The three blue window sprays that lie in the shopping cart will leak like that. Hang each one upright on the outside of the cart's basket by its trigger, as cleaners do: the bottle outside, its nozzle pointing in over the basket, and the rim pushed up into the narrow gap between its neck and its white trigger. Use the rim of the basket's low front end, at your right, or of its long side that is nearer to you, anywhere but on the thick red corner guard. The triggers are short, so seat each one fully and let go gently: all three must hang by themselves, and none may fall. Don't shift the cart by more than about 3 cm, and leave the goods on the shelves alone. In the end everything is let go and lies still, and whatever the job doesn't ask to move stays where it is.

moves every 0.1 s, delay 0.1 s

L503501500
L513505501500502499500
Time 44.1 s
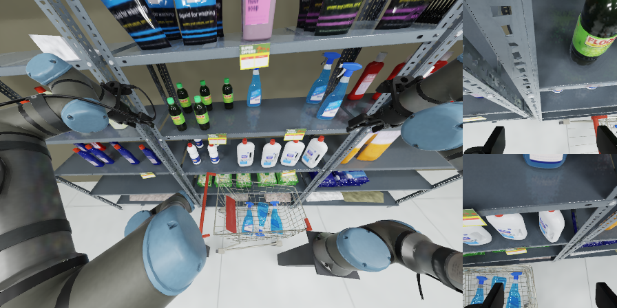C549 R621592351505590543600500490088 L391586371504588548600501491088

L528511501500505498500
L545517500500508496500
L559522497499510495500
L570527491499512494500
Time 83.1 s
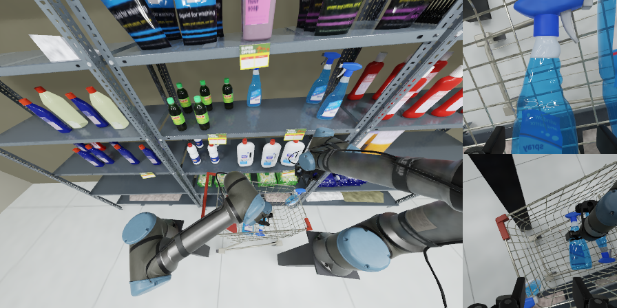C549 R590676339491594467403500526050 L543799327502600508403500523087

R481452478498461500500
R486457478498466500500
R491465481498472500500
R494473485498480500500
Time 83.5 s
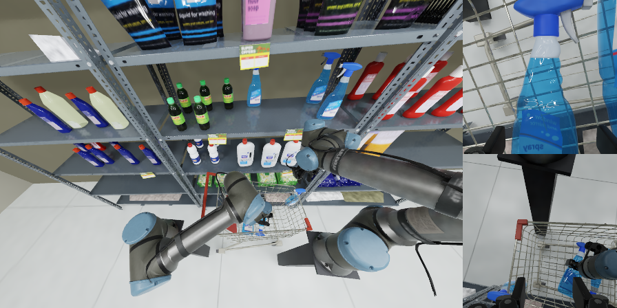C549 R583660331508593465402500479050 L543799327502600508403500523087

R497483491499488500500
R499492496500495500500
R500498500
hold
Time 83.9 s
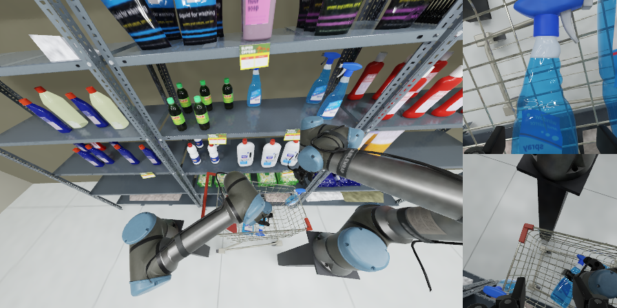C549 R582654328513593465406500465050 L543799327502600508403500523087

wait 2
L502512501502501500500
L503535502505503499500
L503545501506503499500
L500531500504502499500
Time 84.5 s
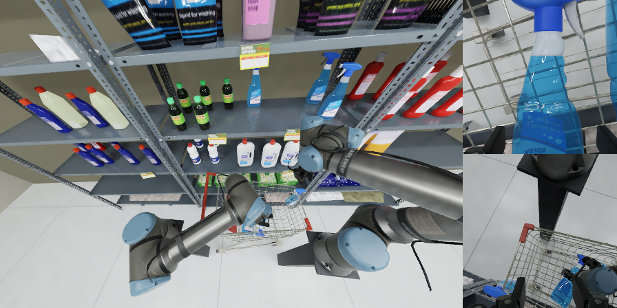C549 R582654328513593465406500465050 L544805327503599512403500525087

L500510499
hold
hold
hold
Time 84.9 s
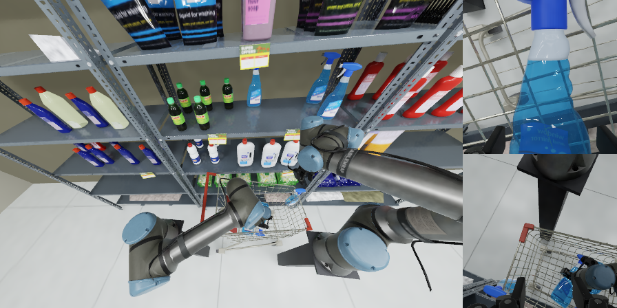C549 R582654328513593465406500465050 L544810327504599514403500526087

hold
L499505500
L499509501
L500511501
L500510502499500501500
L500509502
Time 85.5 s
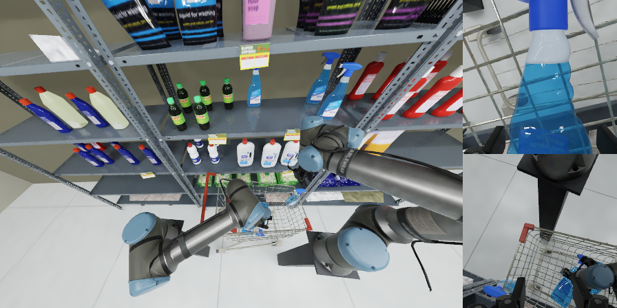C549 R582654328513593465406500465050 L544813327504599514403500526087

L500508502
L500506501
L500504501
L499502500
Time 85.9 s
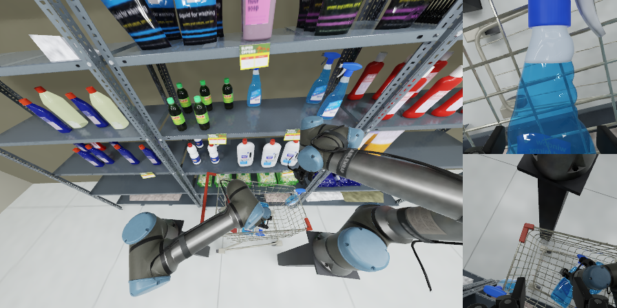C549 R582654328513593465406500465050 L544815328503599513403499526087

hold
L500500500500500500460
L500500500500500500460
L500500500500500500460
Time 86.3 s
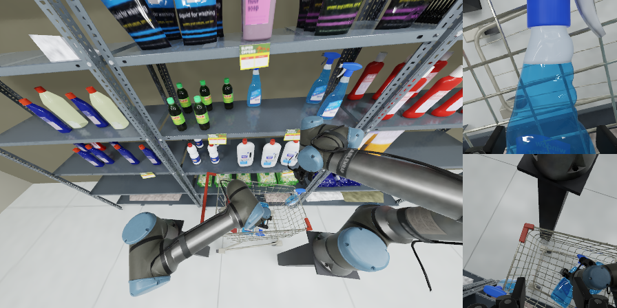C549 R582654328513593465406500465050 L544816328503599513403499526083

L500500500500500500460
L500500500500500500460
L500500500500500500460
hold
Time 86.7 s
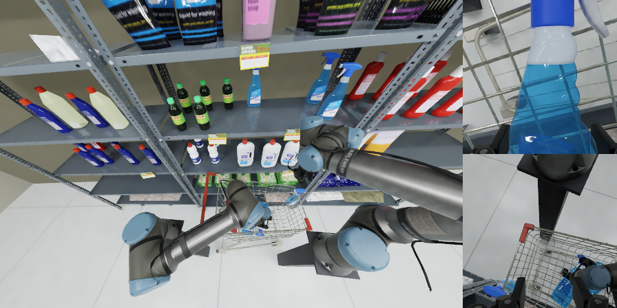C549 R582654328513593465406500465050 L544816328503599513403499526079

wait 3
L499491501
L499481502
L499466503
L501458504
L502448504
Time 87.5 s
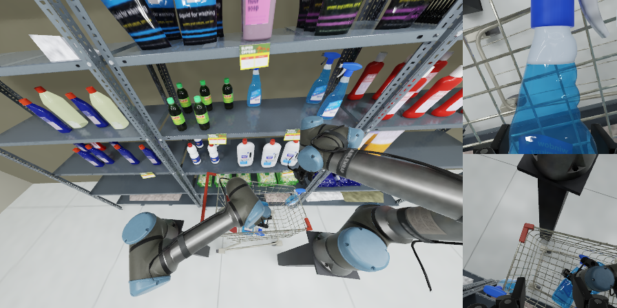C549 R582654328513593465406500465050 L543809328502599513403499526078

L503444504
L505437504
L506436503
L510434502498497500490
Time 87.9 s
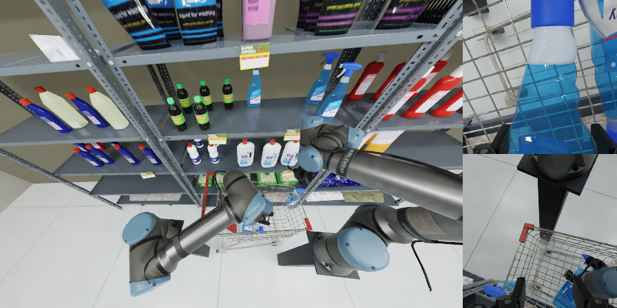C549 R582654328513593465406500465050 L543789329502599513403499526078

L513435501496494500490
L516440499492488501490
L516444499490485501490
L517453499488482501490
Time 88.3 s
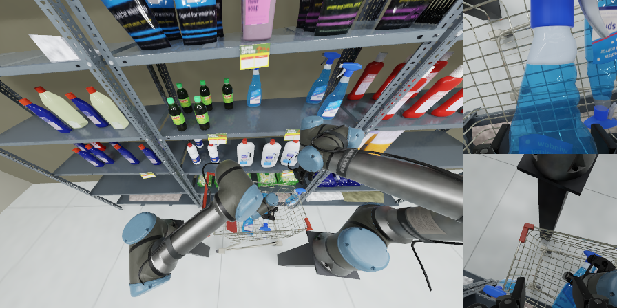C549 R582654328513593465406500465050 L548767329500600506401499517078

L516458500488482500490
L516465499488481500490
L516467499488482499490
L516470499488482498490
